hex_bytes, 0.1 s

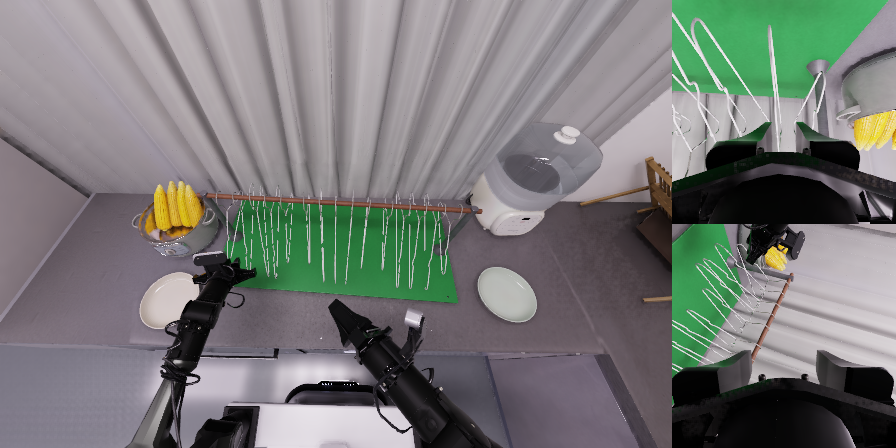R 11 442 87, -62 24 75, -34 -94 2, 60. L -315 652 273, -11 59 80, -99 -2 -13, 21. Camera 865, 0 85 53, 100 0 0

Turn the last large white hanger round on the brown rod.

8008008008008008004C983680A7838008008004E4
